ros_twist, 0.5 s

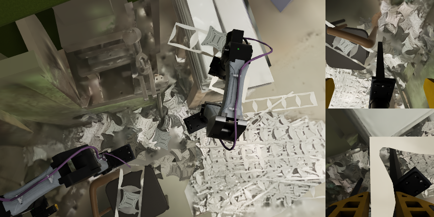R 136 -329 895, 10 1 -100, -72 -69 -8, 23. L -30 489 870, 0 -1 -100, 99 12 0, 93. Camera -72 17 1759, 19 -8 -98, -41 -91 0

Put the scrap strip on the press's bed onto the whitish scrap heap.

right_twist: {linear: {x: -0.060, y: -0.102, z: -0.022}, angular: {x: -0.03, y: 0.09, z: -0.43}}
right_gripper: {position: 0.009}
left_twist: {linear: {x: 0.000, y: 0.000, z: 0.000}, angular: {x: 0.00, y: 0.00, z: 0.00}}
left_gripper: {position: 0.093}
